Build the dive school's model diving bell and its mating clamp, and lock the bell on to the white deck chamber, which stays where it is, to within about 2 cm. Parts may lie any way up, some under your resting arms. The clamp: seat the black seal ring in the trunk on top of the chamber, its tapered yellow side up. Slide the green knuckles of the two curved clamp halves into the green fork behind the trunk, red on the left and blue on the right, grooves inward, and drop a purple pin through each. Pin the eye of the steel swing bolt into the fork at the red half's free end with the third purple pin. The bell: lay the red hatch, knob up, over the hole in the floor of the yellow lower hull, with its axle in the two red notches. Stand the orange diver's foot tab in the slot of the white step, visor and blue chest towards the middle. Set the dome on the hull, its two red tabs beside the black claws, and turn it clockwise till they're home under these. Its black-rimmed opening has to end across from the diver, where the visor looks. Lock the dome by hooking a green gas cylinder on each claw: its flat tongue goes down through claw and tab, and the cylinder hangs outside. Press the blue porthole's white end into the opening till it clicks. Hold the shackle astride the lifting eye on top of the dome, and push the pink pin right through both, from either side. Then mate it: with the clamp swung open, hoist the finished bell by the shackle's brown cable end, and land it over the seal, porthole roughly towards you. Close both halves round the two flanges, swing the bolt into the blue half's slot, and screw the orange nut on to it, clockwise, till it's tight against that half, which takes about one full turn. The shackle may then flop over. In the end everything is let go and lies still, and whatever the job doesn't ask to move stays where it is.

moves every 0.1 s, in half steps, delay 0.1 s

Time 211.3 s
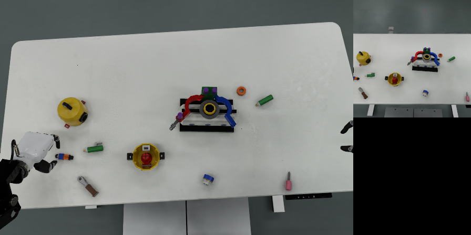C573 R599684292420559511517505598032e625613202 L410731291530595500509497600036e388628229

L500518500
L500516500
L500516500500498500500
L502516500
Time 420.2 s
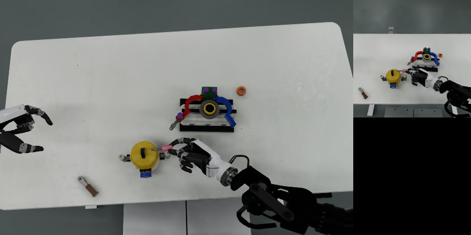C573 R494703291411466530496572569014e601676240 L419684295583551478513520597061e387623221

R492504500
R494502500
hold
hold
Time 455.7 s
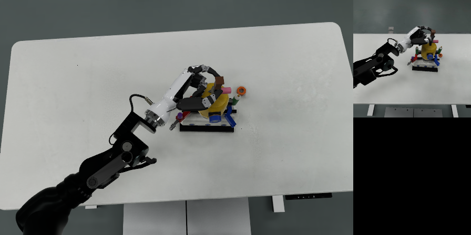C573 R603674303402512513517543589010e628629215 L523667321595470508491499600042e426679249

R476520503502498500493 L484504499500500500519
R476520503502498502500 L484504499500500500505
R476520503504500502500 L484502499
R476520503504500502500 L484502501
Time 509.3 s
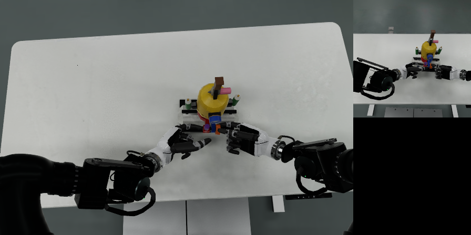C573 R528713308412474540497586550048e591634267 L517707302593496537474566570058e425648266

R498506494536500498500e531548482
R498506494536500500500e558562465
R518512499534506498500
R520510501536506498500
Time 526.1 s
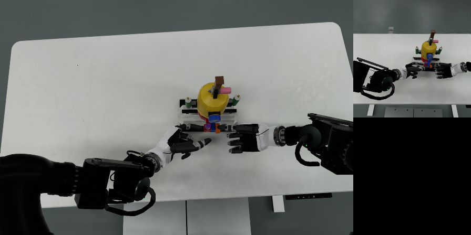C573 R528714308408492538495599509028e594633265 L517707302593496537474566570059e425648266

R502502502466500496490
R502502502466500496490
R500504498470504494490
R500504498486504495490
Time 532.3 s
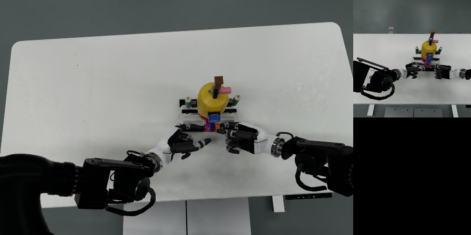C573 R528714308409477534493590543027e603640260 L517707302593496537474566570059e425648266

R504500504466496496490
R504500504466498496490
R504502504466498496490
R504502504468498496490
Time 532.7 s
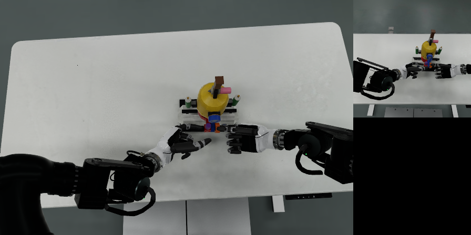C573 R528714308408487537493598518027e600637262 L517707302593496537474566570059e425648266

R504502504468500494490
R504502504466500494490
R504502504466500496490
R502504504466500496490
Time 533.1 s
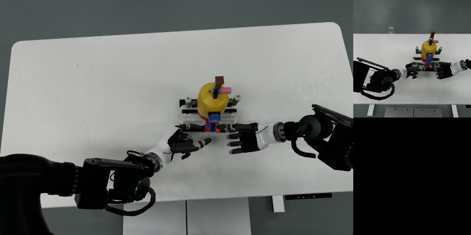C573 R528714308408497538495600496027e597636264 L517707302593496537474566570059e425648266

R500504500472506494490
R498502502490502491490
Re451476519
Re457484515
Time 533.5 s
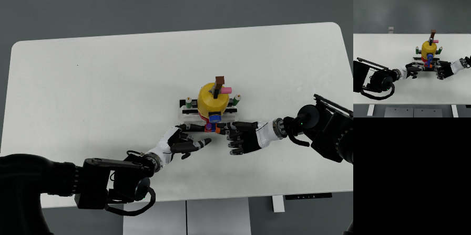C573 R528714308409505541496598481027e589633267 L517707302593496537474566570059e425648266

hold
hold
hold
hold
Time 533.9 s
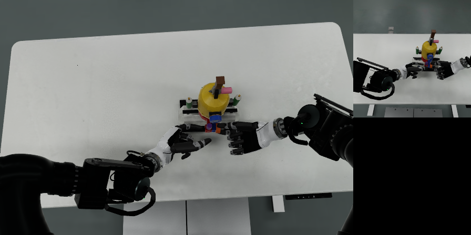C573 R528714308409506540498598481027e585631269 L517707302593496537474566570059e424648266

R498502500500500500531 L488502501
R498502500500500500531 L476502501
R498502500500500500519 L468504500
R500500500500500500505 L478502501
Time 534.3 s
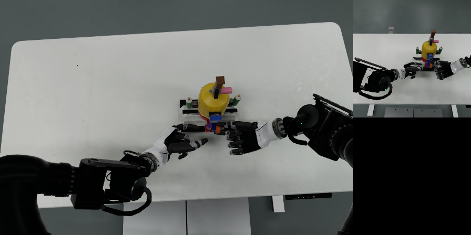C573 R528714308409506540498598481047e585631269 L514707302593496537474566570059e423647265

L478500501
L474500498
L468500498
L468500498
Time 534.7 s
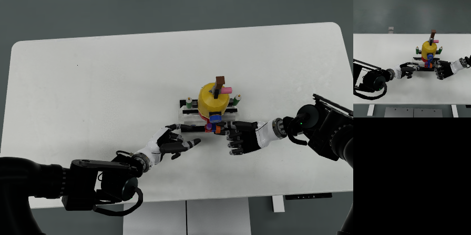C573 R528714308409506540498598481048e585631269 L510707302593496537474566570059e419646264

L468498498
L468500498
R508500500502500500500 L470496496
R514500501506500500500 L472492494
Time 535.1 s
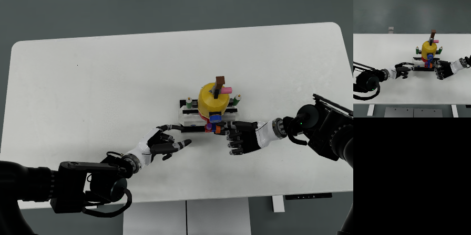C573 R528714308409505540498598482048e585631269 L503707301593496537474566570059e414644261

R518502501508500500500 L472490492
R518502499506498502500 L470492492e469494478
R518502499506498500500 L470492492e469496478
R518502499506500500500 L470494494
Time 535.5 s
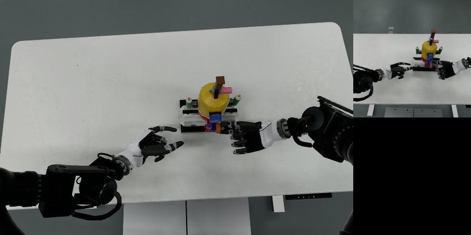C573 R531714308408503540497599486048e586631269 L498705300593496537475566571059e409642259

R514500501506500500500 L476494495
R516498495516500501500 L488498497
R517496489524500501500 L496498500
R513492491522500503500
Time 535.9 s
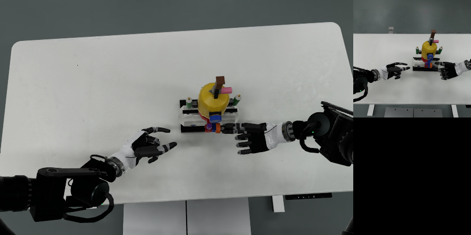C573 R535715307408498539497600498048e588630268 L495704299593497538474566570059e406641256

R510492493520500503500
R513494491520500501500
R511492491518500501500
R508492494516500503500
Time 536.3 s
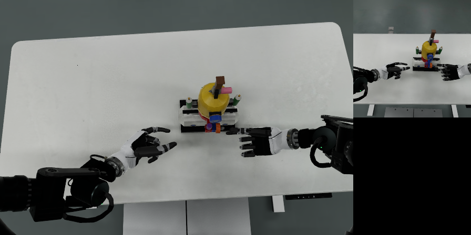C573 R537714305408492538496599512048e591628267 L495704299593496537474566570059e406641256

R508494494514500503500e525502489
R508498492514500501500e527504488 Le494508494
R514500495512502501500 Le494508494
R510500495510502501500
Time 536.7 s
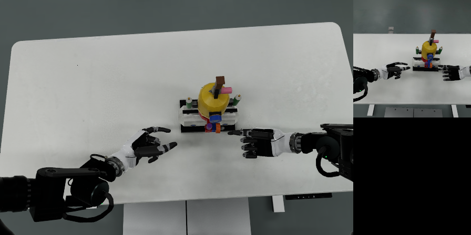C573 R538713304408487537495598521048e594628265 L495704299593496537474566571059e406641256

R508498494510502501500
R508500494510500501500
R506500496506500500500
R506502496506500500500
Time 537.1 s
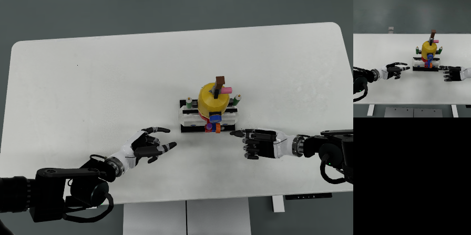C573 R539712303408484536495596528048e595628264 L494704299593496537474566570059e405641255

R506500494508500500500
R508500494508502500500
R506500494508502500500
R506500494508500500500
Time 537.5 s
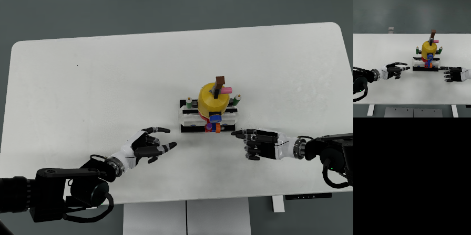C573 R540712303408482535494594534048e597629264 L495704299593496537474566570059e405641255

R506500494508500500500
R508500496510500501500
R506500496508500500500
R504500496
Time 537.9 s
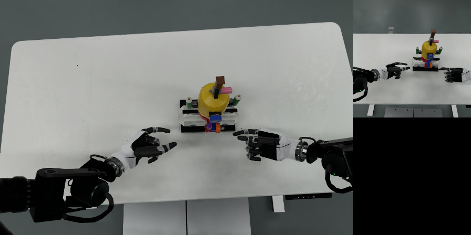C573 R541712302408479533494591541048e598629263 L495704299593496537474566570059e405641255

Re510504495
hold
R504504498
R502504498
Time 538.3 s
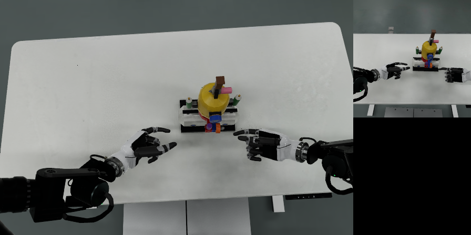C573 R542712302408479533494591541048e599630262 L495704299593496537474566570059e405641255

hold
hold
hold
hold
hold
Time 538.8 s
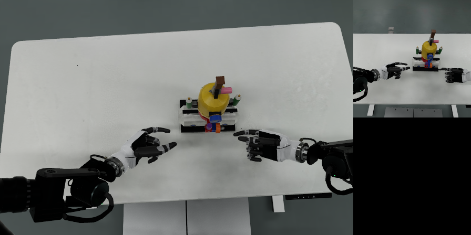C573 R542712302408479533494591541048e599630262 L495704299593496537474566570060e405641255

hold
hold
hold
hold
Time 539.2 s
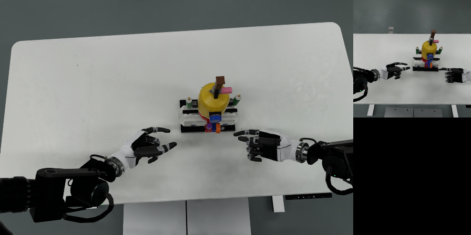C573 R542712301408479533494591541048e600630262 L495704299593496537474566570060e405641255

hold
hold
hold
hold
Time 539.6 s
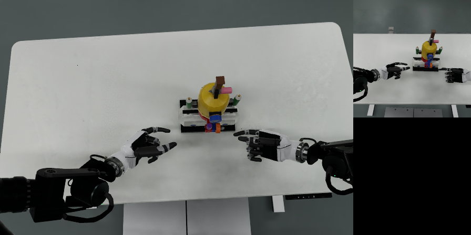C573 R542712301408479533494591541048e600630262 L495704299593496537474566570060e405641255

hold
hold
hold
hold
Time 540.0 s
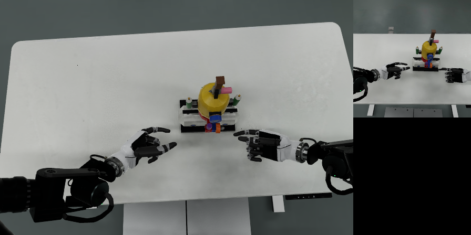C573 R542712301408479533494591541048e600630262 L495704299593496537474566570060e405641255

done
